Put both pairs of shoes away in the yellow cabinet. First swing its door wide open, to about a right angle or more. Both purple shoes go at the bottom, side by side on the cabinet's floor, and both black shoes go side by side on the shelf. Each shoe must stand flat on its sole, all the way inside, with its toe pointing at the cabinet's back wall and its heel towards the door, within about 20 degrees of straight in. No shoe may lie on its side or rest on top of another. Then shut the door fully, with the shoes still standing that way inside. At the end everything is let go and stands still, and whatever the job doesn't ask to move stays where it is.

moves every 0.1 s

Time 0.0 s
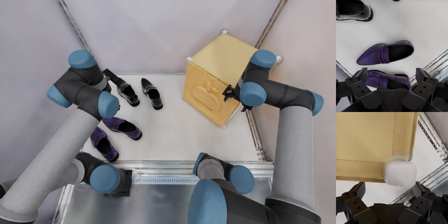C560 R578668351501600499576499435085 L426663353502600502574500433085

R494491506498501500500
R479471520495502500500
R463456532491502500500
R463461529492502500500
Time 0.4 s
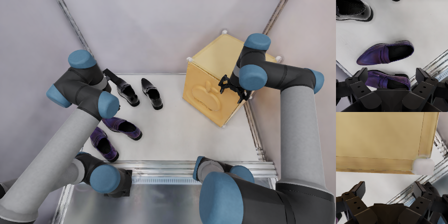C560 R569657359501600492574494433085 L426663353502600502574500433085

R479481514495501500500
R494496502
hold
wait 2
R497494508499501498500
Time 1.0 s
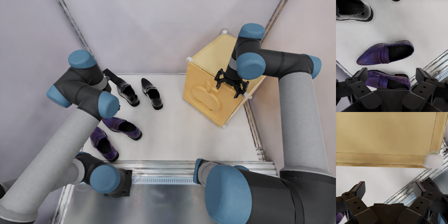C560 R566653362501599489574492433085 L426663353502600502574500433085

R490480526498503493500
R482468544497504489500
R481472541498504490500
R489486522499502495500
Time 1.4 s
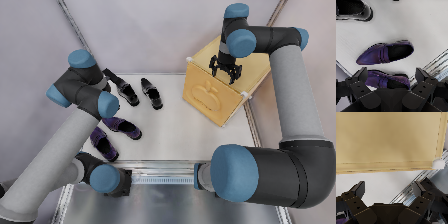C560 R561644374511598486569483430085 L426663353502600502574500433085

R497497505
hold
hold
hold
R501506501 L500500500500500500460
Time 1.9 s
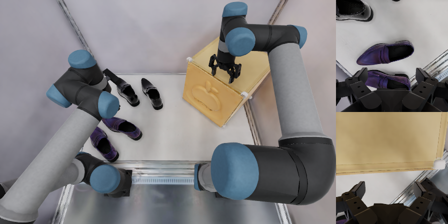C560 R560644375511598486569482430085 L426663353502600502574500433084

R503511503 L500500500500500500460
R504516504 L500500500500500500460
R505516504 L500500500500500500462
R503512503 L500500500500500500477
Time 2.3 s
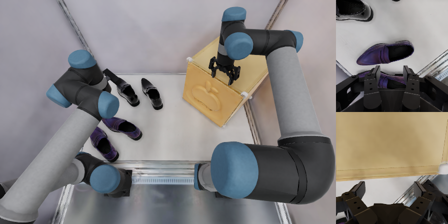C560 R562649376511598486569482430085 L426663353502600502574500433036

R502512502 L500500500500500500488
R501514500
R501513500
R496506496500498500500
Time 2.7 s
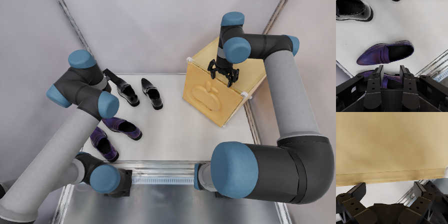C560 R562653376511598486569482430085 L426663353502600502574500433030

R491502492500496500500
R488501489500494500500
R492501492500496500500
R492501493500495500500
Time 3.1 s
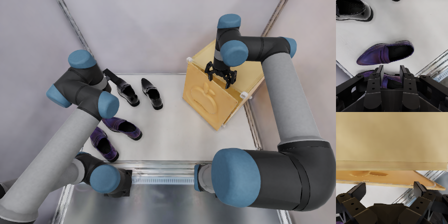C560 R558652374512598487573483434085 L426663353502600502574500433030

R490501492500494500500
R487501490500493500500
R488504491505496506500
R489507493510499512500
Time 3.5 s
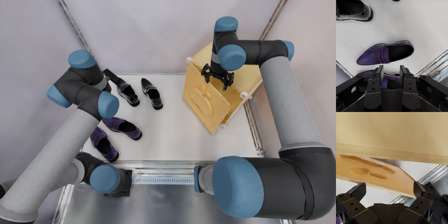C560 R554653371509599491578488438085 L426663353502600502574500433030

R489509494513500517500
R488509494513500517500
R487505495511500513500
R485501496508500510500
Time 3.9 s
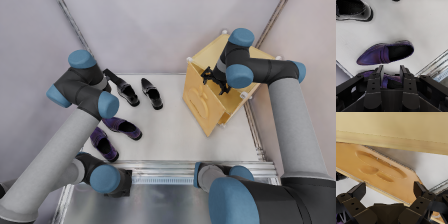C560 R550656369490599506578511438085 L426663353502600502574500433030

R484498497506500508500
R485499497505500508500
R486501496502500503500
R486502495499500498500
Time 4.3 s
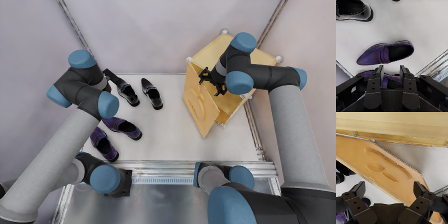C560 R544655368483598512577521439085 L426663353502600502574500433030

R485503495497500496500
R485503495497500496500
R485503495497500496500
R485503495497500496500
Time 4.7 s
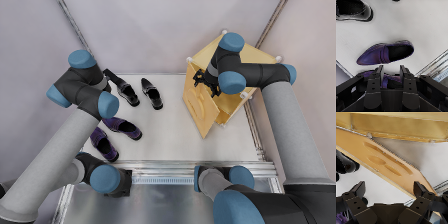C560 R538656366488599508577514438085 L426663353502600502574500433030

R488502496498500497500
R488502497497500496500
R488502497497500495500
R487503498496500494500
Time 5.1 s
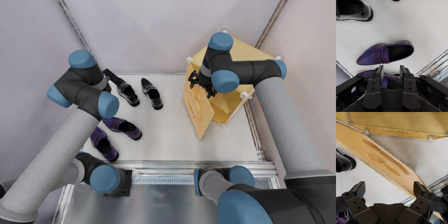C560 R534657364493600504578508438085 L426663353502600502574500433030

R489503498496500495500
R490502498496500496500
R491502498497500496500
R493501498498500497500
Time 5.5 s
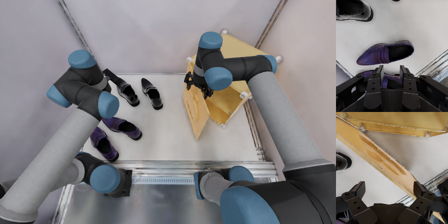C560 R530658363499600499578501438085 L426663353502600502574500433030

R497503499499494498465
R501504498500490500465
R503506498500487500468
R502504498500492500484
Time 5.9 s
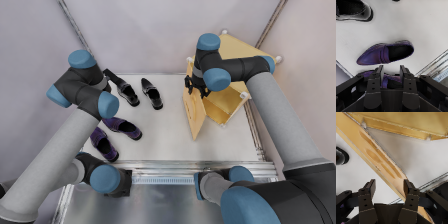C560 R530659363500600499585500447050 L426663353502600502574500433030

R499503499500495500480
R496502499500497500480
R495502499500497500483
R496502498500497500500
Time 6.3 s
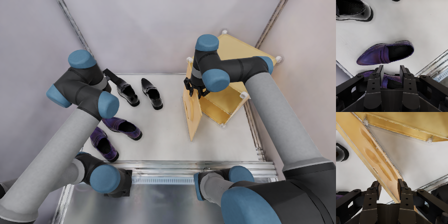C560 R529660362500600498587500451030 L426663353502600502574500433030

R497501499500497500500
R497501499
R496501499500498500500
R497501499500498500500
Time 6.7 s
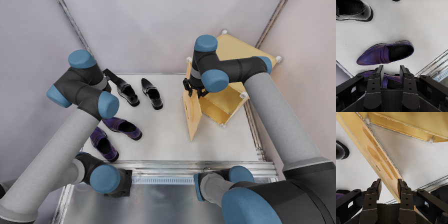C560 R528660362500600498588500453030 L426663353502600502574500433030

R497501499
R497502499500498500500
R497502499500498500500
R497502499500497500500
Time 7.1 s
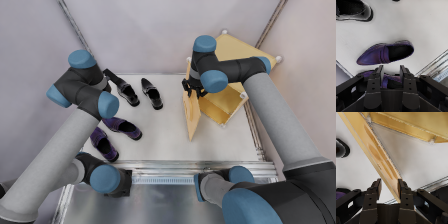C560 R527660362500600499590500455030 L426663353502600502574500433030

R497502499
R497502499500498500500
R498502500
R498502500500498500500
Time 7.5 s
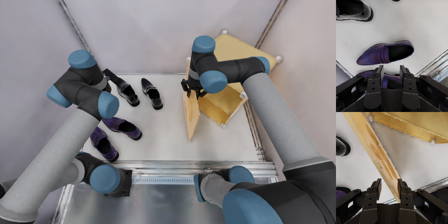C560 R526660361500600499590500457030 L426663353502600502574500433030

R497502499
R498502499
R499502500
hold
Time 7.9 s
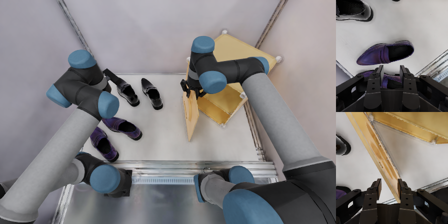C560 R526661361500600499591500458030 L426663353502600502574500433030

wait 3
L500501501
L502502504500498501500
L504505509500495502500
L506508514501492503500
L508511518502489503500
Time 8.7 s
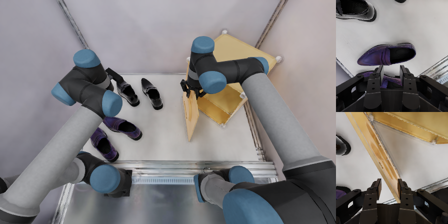C560 R526661361500600499591500458030 L427665356500600503578502438030

L511513521502487504500
L513516524502485505500
L515519527503484505500
L518521529504482505500
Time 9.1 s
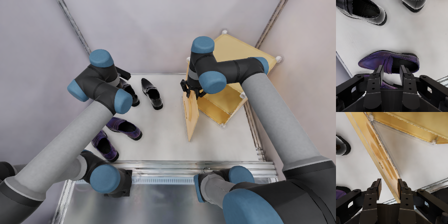C560 R526661361500600499591500458030 L432671365493600506589509454030

L520523529505480505500
L522524529506479506500
L523526530507479506500
L525527529508479505500
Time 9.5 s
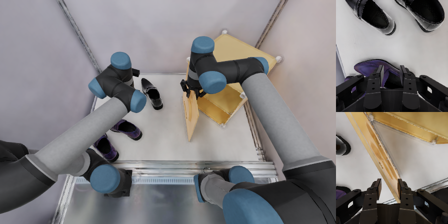C560 R526661361500600499591500458030 L441680376484598511596518480030

L526529528509479504500
L527529526510478504500
L527530524511479503500
L528529522511479503500
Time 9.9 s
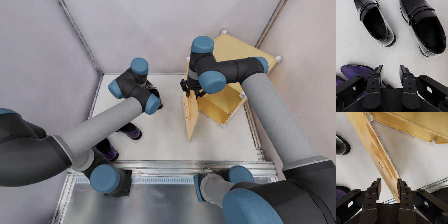C560 R526661361500600499591500458030 L451690386476595519597522510030

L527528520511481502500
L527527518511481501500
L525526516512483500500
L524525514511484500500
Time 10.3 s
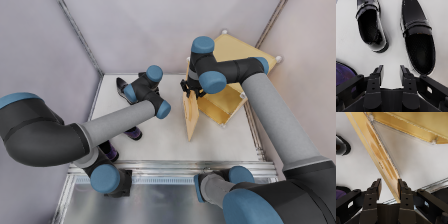C560 R526661361500600499591500458030 L461699393470592526591520535030

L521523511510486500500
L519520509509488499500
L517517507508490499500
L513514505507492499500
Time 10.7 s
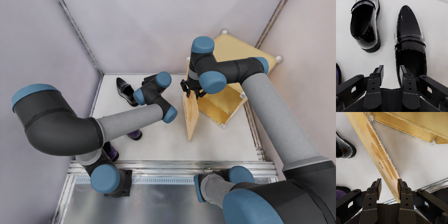C560 R526661361500600499591500458030 L468706396467589532585514551030

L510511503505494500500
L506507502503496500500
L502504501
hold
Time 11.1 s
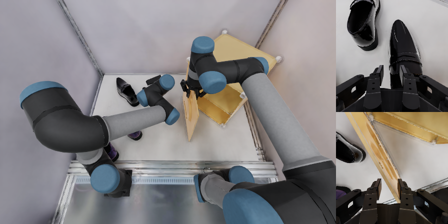C560 R526661361500600499591500458030 L470708397466588533583512555030

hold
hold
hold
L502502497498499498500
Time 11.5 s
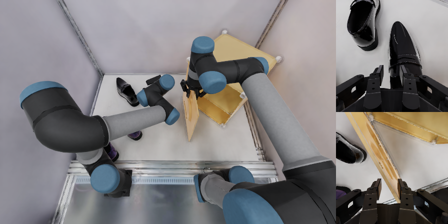C560 R526661361500600499591500458030 L470708397466588533583511555030

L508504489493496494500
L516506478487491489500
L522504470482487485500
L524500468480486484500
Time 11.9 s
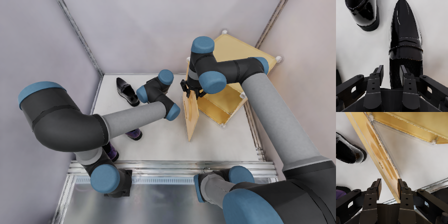C560 R526661361500600499591500458030 L474710390474595518579510561030

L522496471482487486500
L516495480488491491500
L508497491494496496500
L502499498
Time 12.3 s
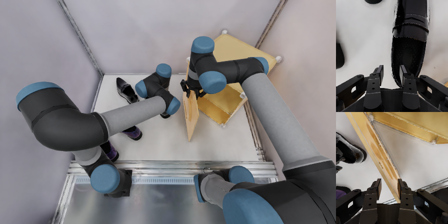C560 R526661361500600499591500458030 L481708382486599499572512568030

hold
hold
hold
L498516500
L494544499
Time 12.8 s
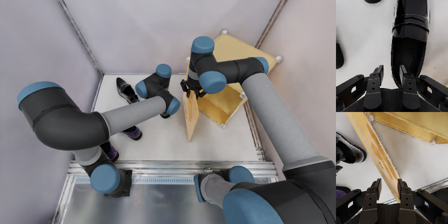C560 R526661361500600499591500458030 L480712382486599498572512568030

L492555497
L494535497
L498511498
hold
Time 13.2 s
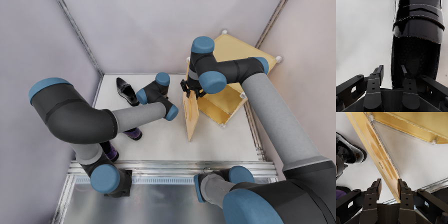C560 R526661361500600499591500458030 L479723382486599498572512568030

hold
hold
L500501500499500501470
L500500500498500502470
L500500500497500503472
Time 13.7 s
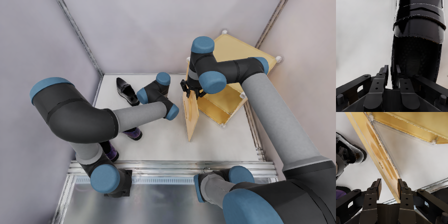C560 R526661361500600499591500458030 L479723381484599497572514568009

L500499500497500504487
L501499501496500504500
L501499501496500504500
L501493502498500503500
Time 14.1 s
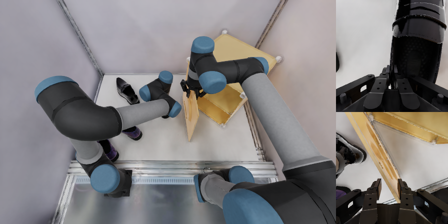C560 R526661361500600499591500458030 L479723381480598492571520567004

L501487501
L501483501
L501482501
L501487502
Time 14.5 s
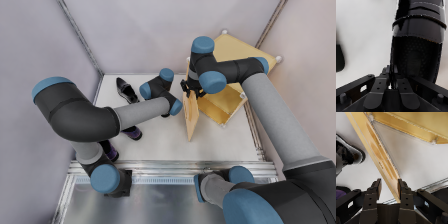C560 R526661361500600499591500458030 L478718381478597492571521567004

L502492501
L502496501
L501496501
L501497502
L501497502
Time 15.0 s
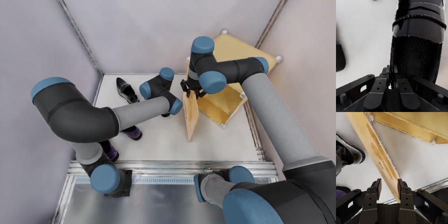C560 R526661361500600499591500458030 L479717381478597492571521567004

L501498501
hold
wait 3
L498492502500501499496
L491471506501503498496
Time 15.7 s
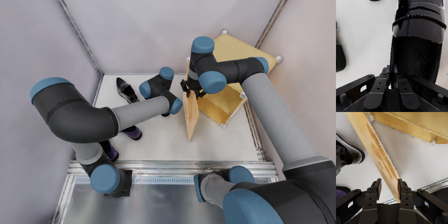C560 R526661361500600499591500458030 L479717382479597492571521567004

L479441511502505497496
L466413512503507496496
L452392507504509496496
L439379496505510496496
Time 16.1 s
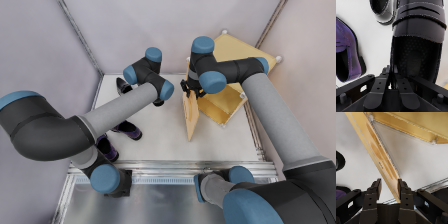C560 R526661361500600499591500458030 L465683385483599498578515560004

L428375482506510497496
L423379469506510497496
L423392458506510498496
L431411453505509499496
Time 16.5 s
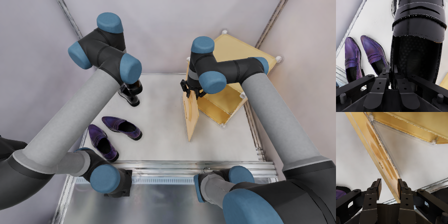C560 R526661361500600499591500458030 L441644376486599506585509552004

L445434456504507499496
L466460470502504500496
L485483487
L497497498
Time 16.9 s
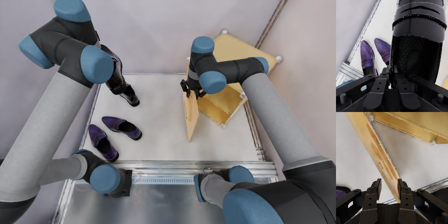C560 R526661361500600499591500458030 L425626364487599510588507547004

hold
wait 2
R498499501
R492498506500503500500
R483495512500507500500
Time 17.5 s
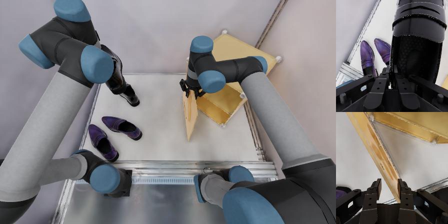C560 R524661362500600498590500456030 L425626364487599511588507547004

R474493519500511500500
R466492523500514500500
R458493526500517500500
R451494526500519500500
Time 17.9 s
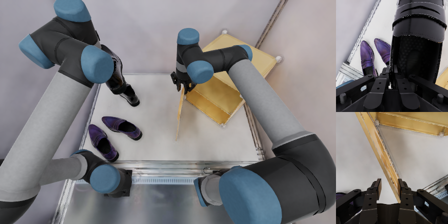C560 R511659371500600498580499441030 L426626364487599511588507547004

R446496526500520500500
R444498524500520500500
R443500521500519500500
R444503517500518500500
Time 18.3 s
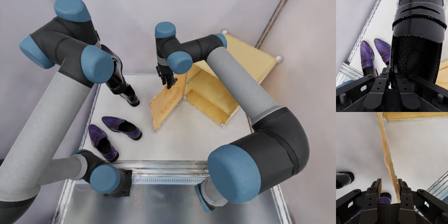C560 R491658379500600499563499423030 L426626364487599510588507547004

R448504513500516500500
R455505510500514501500
R465504507500511501500
R478502504500507500500
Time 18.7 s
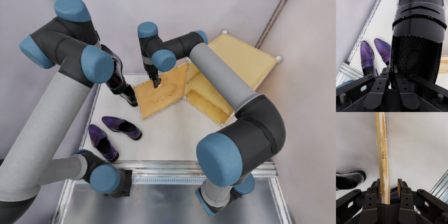C560 R476660383499600499549499413030 L426626364487599510588507547004

R490500502
R498499501
hold
hold
hold
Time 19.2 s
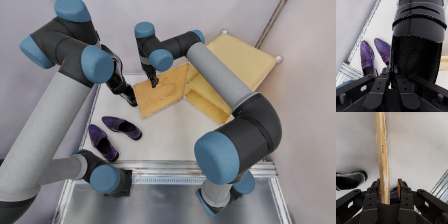C560 R474660383500600499548499412030 L426626364487599510588507547004

R500499500500500501530
R500498500500500501530
R500497500500500500527
R500497500500500500514
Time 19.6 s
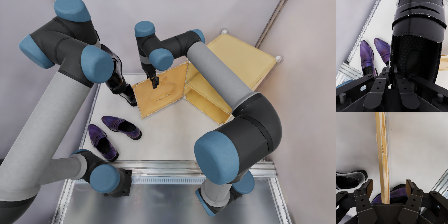C560 R474660383499600499548499412059 L426626364487599510588507547004

R500498500
hold
hold
hold
R508491507502500501500
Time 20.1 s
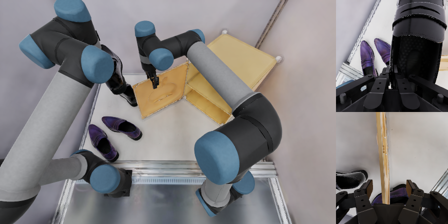C560 R474659383499600499548499412060 L426626364487599510588507547004

R530468527507499503500
R563436550514499505500
R597406564520498505500
R571432542515499503500
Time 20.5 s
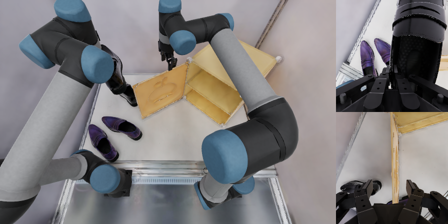C560 R498637400494599515549517414060 L426626364487599510588507547004

R585423535517499500500
R604408528521500497500
R592419523518500497500
R587424508517500494500
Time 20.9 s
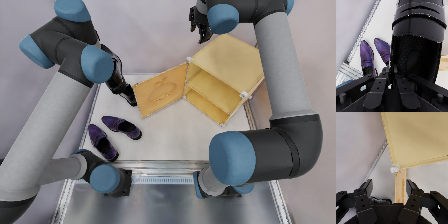C560 R530609409496593536550533420060 L426626364487599510588507547004

R587423497517500492500
R576433496514501493500
R554450491510501494500
R535467492507501495500
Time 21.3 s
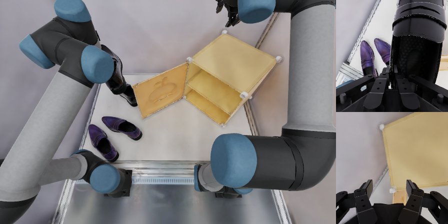C560 R555587407504586551553541426060 L426626364487599510588507547004

R528474493506500496500
R506493497
hold
hold
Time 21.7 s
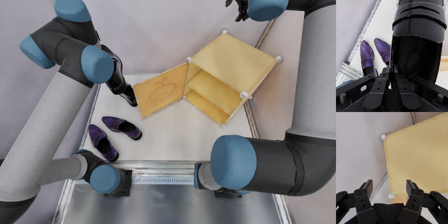C560 R559583406506584554554542427060 L426626364487599510588507547004

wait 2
L512497498500505498496
L542491492499519495496
L579482480498536490496
L604474465498549487496
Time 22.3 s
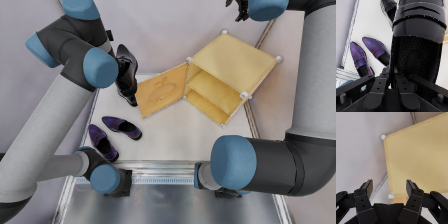C560 R559583406506584554554542427060 L444623359498599510598500519004

L606470451498552486496
L589471447498547487496
L558478459499532491496
L525488480500515495496
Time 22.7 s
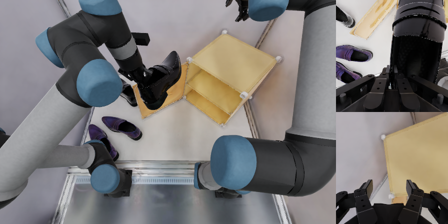C560 R559583406506584554554542427060 L473615343516599504594486468004

L506495495501504498496
L499497499
L500497499
L499498499
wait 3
L504504502
